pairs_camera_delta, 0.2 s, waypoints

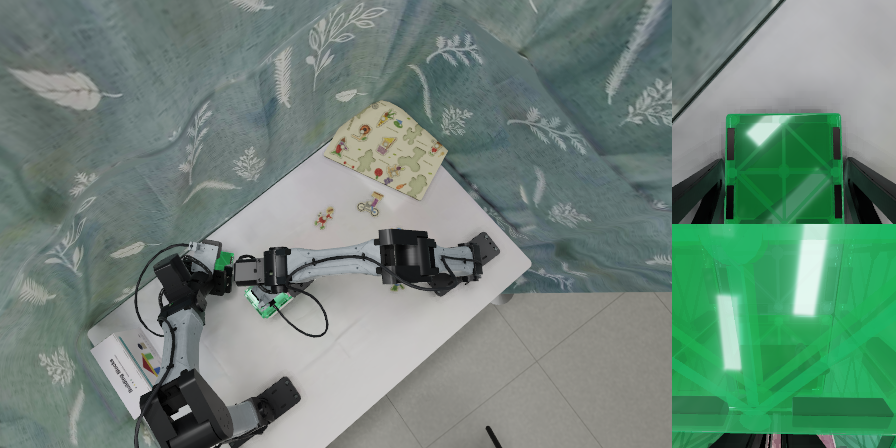R -103 124 1037, 2 16 99, -66 -74 14, 10. L -309 107 1071, 8 -33 94, 99 15 -3, 76. Camera 1091, 0 -16 -99

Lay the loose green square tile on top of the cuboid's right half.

R: grip=-7 | L: rotation rx=+0.0 ry=+0.1 rz=+0.0 grip=-6
